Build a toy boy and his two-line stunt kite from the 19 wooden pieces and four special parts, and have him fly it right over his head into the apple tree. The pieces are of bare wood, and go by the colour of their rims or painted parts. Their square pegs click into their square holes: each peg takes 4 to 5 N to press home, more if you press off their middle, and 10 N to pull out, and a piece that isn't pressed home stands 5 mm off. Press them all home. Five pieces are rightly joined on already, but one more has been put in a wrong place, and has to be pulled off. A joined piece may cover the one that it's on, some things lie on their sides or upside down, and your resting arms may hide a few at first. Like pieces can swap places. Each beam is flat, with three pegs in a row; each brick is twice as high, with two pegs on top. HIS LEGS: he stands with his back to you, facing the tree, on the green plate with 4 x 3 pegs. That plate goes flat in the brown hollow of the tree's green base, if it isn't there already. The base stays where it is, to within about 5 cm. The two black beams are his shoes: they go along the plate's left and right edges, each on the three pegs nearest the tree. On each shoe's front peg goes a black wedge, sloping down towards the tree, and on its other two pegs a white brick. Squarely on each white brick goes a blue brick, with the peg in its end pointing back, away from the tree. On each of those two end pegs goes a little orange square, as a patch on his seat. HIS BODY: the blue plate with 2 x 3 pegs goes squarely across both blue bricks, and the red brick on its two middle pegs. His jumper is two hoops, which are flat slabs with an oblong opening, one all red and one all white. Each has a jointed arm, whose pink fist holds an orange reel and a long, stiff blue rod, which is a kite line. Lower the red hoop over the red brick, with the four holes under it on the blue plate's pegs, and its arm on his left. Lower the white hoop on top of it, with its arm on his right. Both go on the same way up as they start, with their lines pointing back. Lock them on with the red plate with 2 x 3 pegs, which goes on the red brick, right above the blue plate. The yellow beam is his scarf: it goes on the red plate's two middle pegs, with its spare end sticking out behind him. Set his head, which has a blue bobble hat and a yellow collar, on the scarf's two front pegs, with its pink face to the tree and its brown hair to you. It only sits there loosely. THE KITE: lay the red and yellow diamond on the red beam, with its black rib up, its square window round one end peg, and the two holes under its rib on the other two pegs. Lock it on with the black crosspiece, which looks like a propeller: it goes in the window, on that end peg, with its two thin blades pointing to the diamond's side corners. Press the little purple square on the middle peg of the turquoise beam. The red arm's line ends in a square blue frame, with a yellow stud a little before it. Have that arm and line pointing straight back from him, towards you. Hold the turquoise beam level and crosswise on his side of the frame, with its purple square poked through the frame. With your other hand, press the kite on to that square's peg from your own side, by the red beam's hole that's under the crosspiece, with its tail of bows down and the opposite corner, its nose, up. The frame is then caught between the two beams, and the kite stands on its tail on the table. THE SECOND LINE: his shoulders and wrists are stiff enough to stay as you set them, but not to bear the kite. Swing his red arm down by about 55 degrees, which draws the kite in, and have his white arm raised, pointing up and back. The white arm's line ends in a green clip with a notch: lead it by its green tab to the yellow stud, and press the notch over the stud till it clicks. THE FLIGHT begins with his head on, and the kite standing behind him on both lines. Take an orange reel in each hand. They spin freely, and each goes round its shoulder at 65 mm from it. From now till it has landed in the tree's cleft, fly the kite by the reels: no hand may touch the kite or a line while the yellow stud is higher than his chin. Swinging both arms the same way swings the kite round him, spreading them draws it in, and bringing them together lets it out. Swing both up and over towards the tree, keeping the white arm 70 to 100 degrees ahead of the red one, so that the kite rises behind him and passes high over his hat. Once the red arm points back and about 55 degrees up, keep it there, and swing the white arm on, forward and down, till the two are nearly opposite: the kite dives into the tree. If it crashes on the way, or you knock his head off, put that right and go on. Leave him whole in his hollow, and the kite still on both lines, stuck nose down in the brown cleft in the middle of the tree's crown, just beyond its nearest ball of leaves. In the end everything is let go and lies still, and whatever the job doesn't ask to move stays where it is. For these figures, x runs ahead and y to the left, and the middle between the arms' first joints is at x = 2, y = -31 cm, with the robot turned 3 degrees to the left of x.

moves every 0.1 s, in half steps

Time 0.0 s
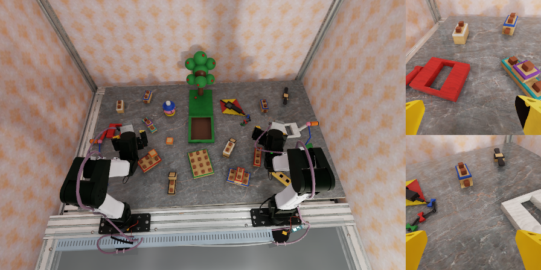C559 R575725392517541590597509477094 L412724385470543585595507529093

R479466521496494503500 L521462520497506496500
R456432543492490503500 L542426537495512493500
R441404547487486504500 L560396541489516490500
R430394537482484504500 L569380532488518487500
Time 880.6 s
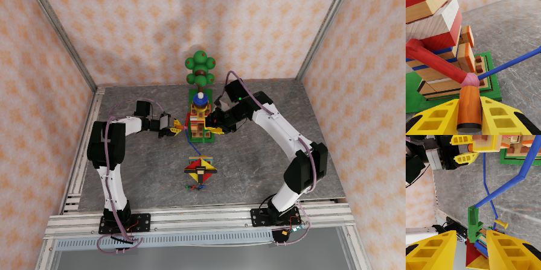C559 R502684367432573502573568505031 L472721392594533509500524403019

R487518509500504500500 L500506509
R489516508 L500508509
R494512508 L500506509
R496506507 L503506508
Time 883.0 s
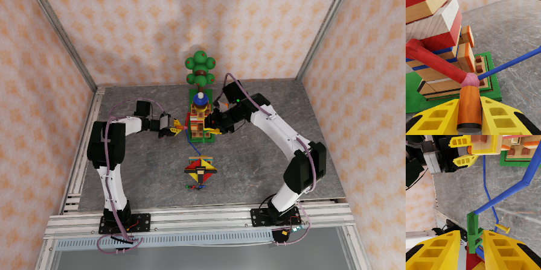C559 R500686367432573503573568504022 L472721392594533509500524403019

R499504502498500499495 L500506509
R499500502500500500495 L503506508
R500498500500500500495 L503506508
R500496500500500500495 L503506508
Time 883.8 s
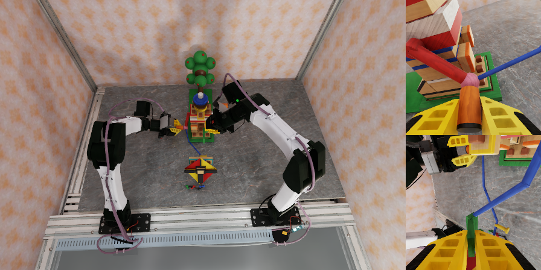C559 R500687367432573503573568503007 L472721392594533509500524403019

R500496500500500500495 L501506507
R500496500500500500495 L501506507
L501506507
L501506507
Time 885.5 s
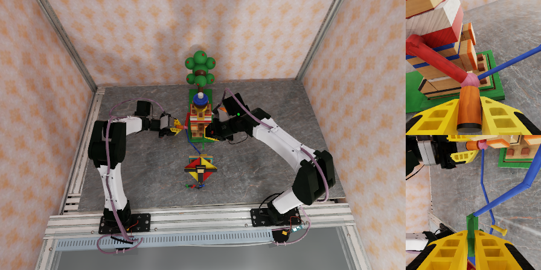C559 R500692363431572512573568510006 L472722393594533509500525403019

R504512484524504505500
R504514484524504505500
R503514486524504505500
R504514488524504505500
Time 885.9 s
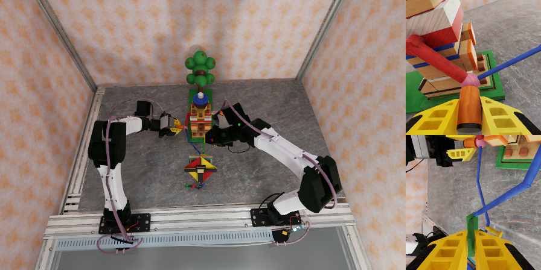C559 R500696360431570518573567516006 L472722393594533509500525403019

R504510488520504505500
R504508488515504505500
R502504487511502505500
R503506486508502506500
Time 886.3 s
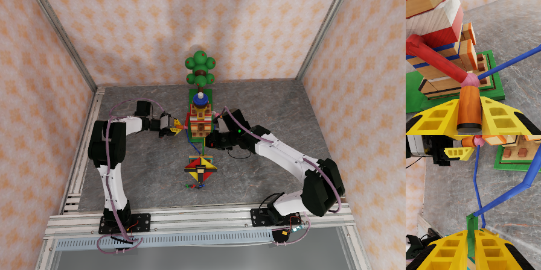C559 R500700359431569522573566520006 L472722393594533509500526403019

R503504486506502505500
R504500487504502504500
R504496488504502504500
R503502490503502504500
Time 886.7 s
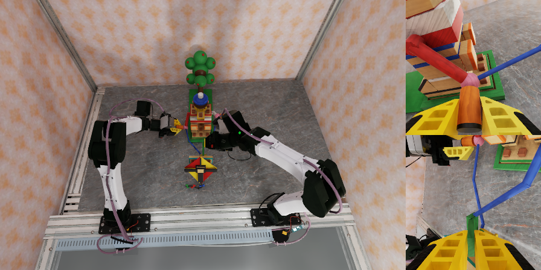C559 R500701358431569523572566521006 L472722393594533509500526403019

R503508490500500500500
R503514490499498497500
R503514490
R503514490
R503514490
R503514490
R503514490
R503514490
R503514490
R504510493
R502504496
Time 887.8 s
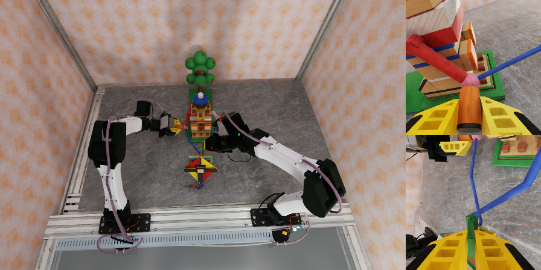C559 R500703357432570522573565521006 L472722393594533509500526403019

hold
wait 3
R501492498507500504500
R501484498514500507500
R500486500514500507500
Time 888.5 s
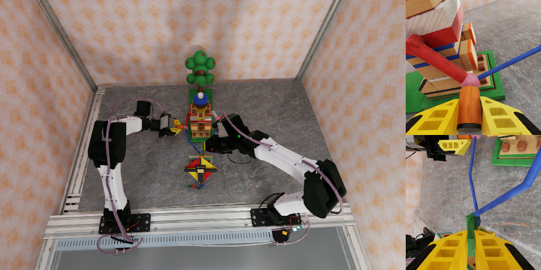C559 R500704357431569523573565522006 L472722393594533509500526403019

R501482503514500507500
R499482506515500505500
R498482504515500505500
R497482505515500505500
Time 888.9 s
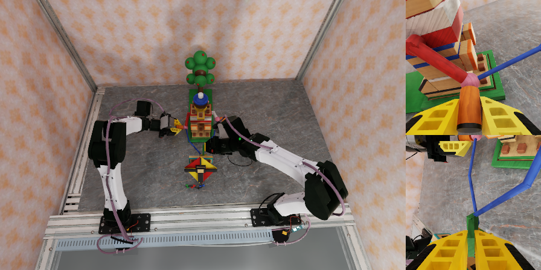C559 R500705357431568525572565524006 L472722393594533509500526403019

R499484506515500505500
R499488506516500504500
R499490506516500504500
R499492506517500502500
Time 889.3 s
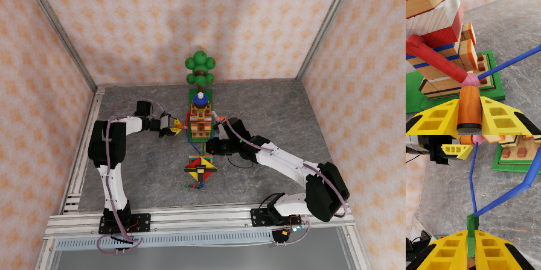C559 R500705357430565528571565526006 L472722393594533509500526403019

R499492506515498501500
R499494506515498501500
R499496506515498501500
R499498506515498501500
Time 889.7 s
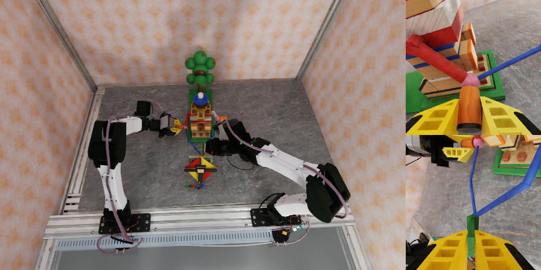C559 R500705357430564531571565528006 L472722393594533509500526403019

R500500504516498499500
R500498504513496500500
R501498503510496498500
R501502503506496496500
